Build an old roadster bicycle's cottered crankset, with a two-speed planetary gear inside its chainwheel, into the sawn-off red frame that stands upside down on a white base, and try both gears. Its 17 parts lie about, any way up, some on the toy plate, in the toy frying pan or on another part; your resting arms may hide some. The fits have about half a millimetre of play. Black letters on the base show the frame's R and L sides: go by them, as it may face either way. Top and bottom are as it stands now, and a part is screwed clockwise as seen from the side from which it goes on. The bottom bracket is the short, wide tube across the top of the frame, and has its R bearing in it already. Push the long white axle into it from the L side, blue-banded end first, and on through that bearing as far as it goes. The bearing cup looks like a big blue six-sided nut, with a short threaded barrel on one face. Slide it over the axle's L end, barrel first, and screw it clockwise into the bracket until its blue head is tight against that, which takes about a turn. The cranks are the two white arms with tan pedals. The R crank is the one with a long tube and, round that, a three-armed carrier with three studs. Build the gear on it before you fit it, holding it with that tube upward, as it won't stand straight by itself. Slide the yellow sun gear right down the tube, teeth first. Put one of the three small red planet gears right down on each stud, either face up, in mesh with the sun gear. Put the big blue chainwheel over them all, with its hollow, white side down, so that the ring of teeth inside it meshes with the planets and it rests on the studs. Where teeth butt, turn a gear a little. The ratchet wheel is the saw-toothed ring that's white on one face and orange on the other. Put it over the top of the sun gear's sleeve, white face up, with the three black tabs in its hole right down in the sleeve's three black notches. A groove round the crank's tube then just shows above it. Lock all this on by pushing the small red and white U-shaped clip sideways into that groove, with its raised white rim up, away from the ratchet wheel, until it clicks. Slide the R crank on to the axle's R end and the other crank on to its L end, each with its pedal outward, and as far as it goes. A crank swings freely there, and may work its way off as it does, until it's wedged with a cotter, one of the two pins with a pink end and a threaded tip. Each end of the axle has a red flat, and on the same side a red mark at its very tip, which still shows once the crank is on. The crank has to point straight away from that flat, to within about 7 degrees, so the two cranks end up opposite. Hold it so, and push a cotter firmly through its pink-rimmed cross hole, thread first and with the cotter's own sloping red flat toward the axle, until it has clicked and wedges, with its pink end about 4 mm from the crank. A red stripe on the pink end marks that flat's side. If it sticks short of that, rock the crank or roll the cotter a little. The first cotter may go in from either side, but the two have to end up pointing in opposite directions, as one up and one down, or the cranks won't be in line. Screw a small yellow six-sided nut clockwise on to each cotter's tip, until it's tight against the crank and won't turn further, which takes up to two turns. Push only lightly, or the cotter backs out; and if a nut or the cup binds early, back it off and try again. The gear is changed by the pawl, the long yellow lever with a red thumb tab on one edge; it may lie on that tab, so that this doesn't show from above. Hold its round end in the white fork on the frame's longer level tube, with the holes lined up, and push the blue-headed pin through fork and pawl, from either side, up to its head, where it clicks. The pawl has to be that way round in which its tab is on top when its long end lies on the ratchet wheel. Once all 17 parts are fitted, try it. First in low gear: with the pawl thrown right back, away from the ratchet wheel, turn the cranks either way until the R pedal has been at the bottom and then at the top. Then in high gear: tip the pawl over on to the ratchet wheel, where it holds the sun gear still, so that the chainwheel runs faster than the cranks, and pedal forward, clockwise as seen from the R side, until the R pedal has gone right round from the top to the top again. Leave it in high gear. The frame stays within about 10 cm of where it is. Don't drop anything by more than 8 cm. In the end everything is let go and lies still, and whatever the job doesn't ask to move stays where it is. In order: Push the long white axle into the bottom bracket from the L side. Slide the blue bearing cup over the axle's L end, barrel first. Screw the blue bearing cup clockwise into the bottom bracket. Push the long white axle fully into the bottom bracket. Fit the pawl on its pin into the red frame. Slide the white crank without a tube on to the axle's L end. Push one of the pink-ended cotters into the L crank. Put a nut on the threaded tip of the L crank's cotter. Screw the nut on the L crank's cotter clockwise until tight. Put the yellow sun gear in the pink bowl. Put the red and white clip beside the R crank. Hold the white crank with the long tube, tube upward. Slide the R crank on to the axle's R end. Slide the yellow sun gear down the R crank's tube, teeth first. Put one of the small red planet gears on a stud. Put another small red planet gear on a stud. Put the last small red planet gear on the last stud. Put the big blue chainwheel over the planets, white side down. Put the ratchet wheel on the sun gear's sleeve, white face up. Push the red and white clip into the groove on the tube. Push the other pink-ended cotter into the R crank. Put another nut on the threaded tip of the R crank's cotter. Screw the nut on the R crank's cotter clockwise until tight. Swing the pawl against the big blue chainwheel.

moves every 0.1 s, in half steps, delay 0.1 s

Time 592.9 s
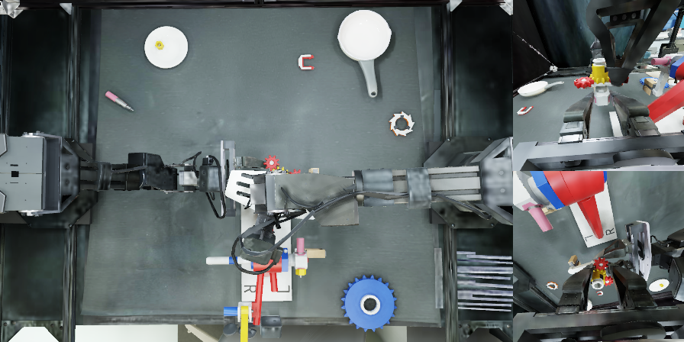C587 R506673250500600499404501528029 L511682256600500500500499400028

R503504501
R503504501
hold
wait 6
R500500500502500499514
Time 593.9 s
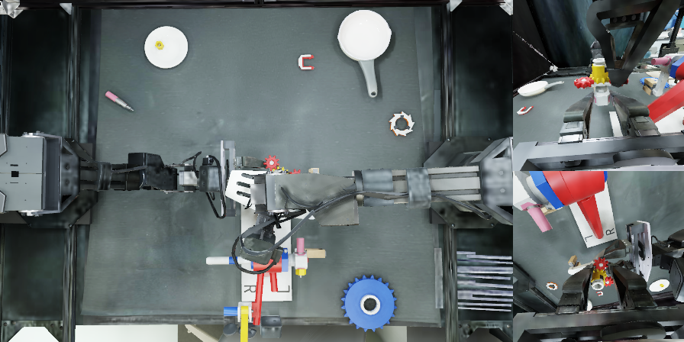C587 R506673250500600499404500528029 L511683256600500500500499400028

R500500500500502500512
R500500500500500500507
hold
R495498498
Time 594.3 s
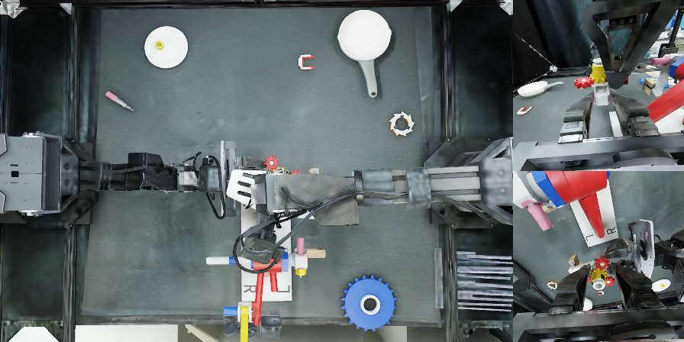C587 R506673250501600500404501528040 L511682256600500500500499400028

R496498497
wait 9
R499468498
R500438500
R522420473501490506500
R545416446500480513500
R554434430499474516517
